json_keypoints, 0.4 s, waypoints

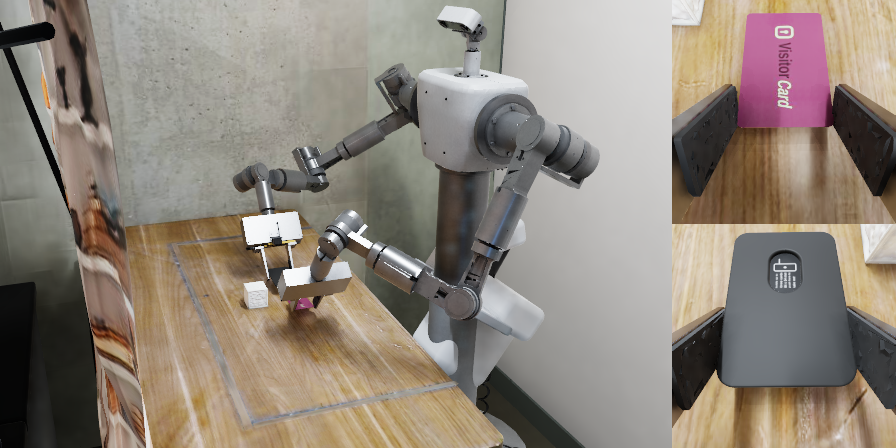R 497 -136 34, 1 62 -79, 100 0 0, 64. L 494 75 36, 0 -64 -77, -100 0 -1, 53. Camera 998 1672 867, -33 -88 -34, -94 35 0
{"right": {"points": [496.8, -210.4, 128.7, 455.4, -136.2, 34.1, 539.5, -136.5, 34.5]}, "left": {"points": [493.4, 151.4, 128.2, 457.3, 74.8, 35.8, 529.8, 74.5, 36.2]}}

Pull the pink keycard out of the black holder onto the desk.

{"right": {"points": [495.9, -208.6, 124.0, 474.9, -136.2, 28.2, 518.4, -136.4, 28.4]}, "left": {"points": [492.6, 150.0, 124.0, 459.8, 74.1, 31.0, 526.1, 74.0, 31.3]}}
